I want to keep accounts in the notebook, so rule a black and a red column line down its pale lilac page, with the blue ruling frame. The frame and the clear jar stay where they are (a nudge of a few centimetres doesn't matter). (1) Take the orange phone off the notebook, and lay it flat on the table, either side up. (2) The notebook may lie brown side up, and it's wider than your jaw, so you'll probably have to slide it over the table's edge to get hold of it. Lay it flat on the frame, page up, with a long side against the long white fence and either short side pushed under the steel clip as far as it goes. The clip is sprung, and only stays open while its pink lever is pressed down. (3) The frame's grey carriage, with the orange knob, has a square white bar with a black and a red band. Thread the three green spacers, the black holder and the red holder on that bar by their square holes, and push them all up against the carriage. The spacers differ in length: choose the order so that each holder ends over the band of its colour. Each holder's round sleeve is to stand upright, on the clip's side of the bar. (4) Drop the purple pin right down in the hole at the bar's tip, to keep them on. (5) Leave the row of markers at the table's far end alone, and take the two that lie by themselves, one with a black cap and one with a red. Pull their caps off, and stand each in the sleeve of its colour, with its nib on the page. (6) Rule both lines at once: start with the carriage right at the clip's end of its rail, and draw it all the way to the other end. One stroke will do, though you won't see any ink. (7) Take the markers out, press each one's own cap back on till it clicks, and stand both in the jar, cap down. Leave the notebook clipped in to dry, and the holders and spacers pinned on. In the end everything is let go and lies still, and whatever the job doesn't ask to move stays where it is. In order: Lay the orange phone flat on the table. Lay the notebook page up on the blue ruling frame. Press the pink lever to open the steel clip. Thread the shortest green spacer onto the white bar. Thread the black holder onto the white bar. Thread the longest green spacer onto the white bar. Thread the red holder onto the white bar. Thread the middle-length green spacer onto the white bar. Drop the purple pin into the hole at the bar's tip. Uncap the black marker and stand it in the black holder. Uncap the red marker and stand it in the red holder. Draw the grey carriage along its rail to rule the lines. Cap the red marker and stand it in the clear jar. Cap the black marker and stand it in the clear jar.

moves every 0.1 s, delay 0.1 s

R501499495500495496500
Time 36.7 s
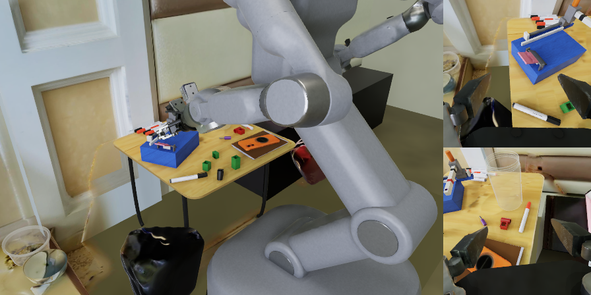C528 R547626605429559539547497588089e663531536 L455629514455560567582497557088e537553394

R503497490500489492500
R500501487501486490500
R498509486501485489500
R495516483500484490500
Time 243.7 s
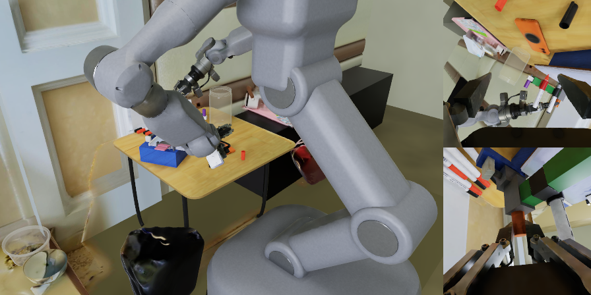C528 R439637598432565465546501411018e569547605 L490641534509542590410542490088e451547408

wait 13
R498502491
R495502482
R492501475
R492501473
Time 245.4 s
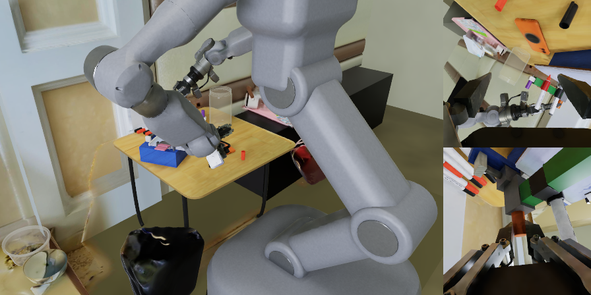C528 R437637593432565466546501411018e569548604 L490641534509542590410542490088e451547408

R492502474
R492502474
R492502474
R492502475
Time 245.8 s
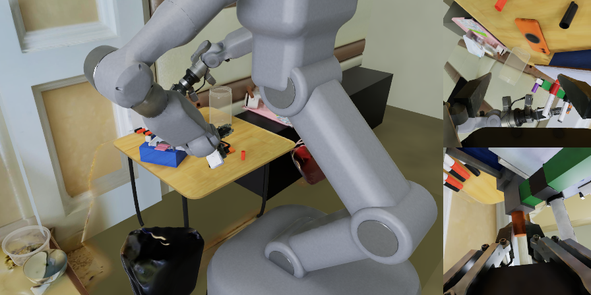C528 R434637583432564465546501411018e567550603 L490641534509542590410542490088e451547408

R492502475
R492502476
R493502477
R494502480
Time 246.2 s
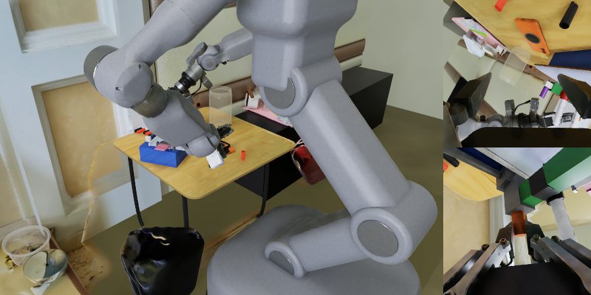C528 R431637574432564465546501411018e565552601 L490641534509542590410542490088e451547408

R496502485
R497502488
R497502490
R497502490
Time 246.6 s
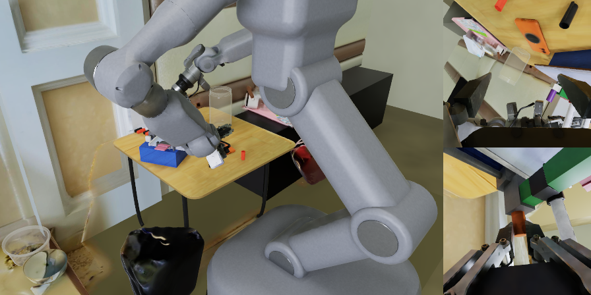C528 R429637568432564465546501411018e564554600 L490641534509542590410542490088e451547408

R498502492
R498502494
R498502494
R498502493
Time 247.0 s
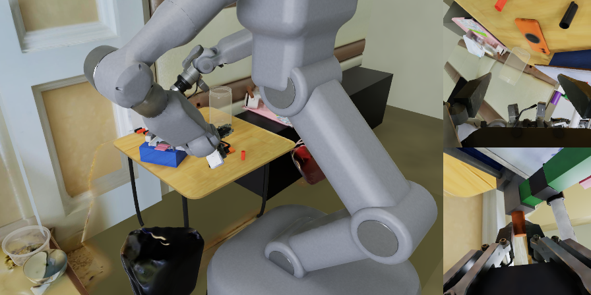C528 R428637565432564465546501411018e563554599 L490641534509542590410542490088e451547408

R498502494
R499502496
R499502496
R499502496
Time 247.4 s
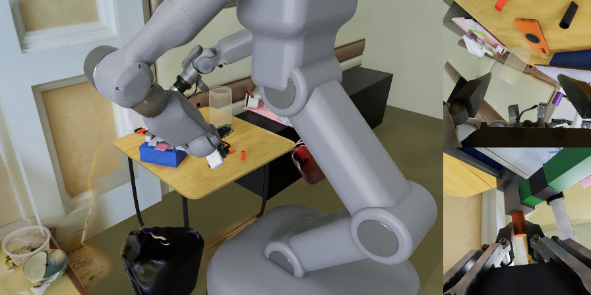C528 R427637564432565465546501411018e563554599 L490641534509542590410542490088e451547408

R499502496
R499502496
R499502496
R499502496
R499502496
R499502496
R499502496
R499502496
R499502496
R499502496
R502502506
R506502515
R508502524
R510502529
R510502528
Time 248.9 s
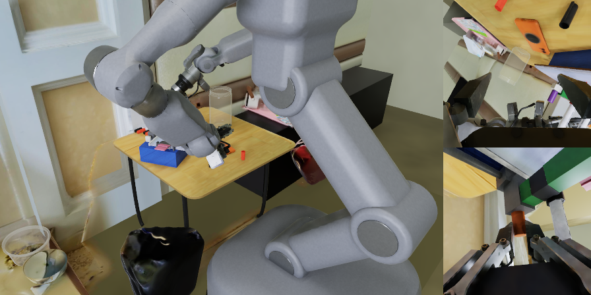C528 R429637569432564465546501411018e564553600 L490641534509542590410542490088e451547408

R510502528
R510502528
R510502528
R510502528
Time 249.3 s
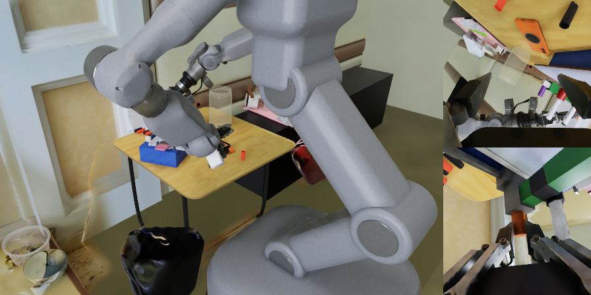C528 R432637579432564465546501411018e566551602 L490641534509542590410542490088e451547408

R510502528
R510502528
R510502528
R510502527
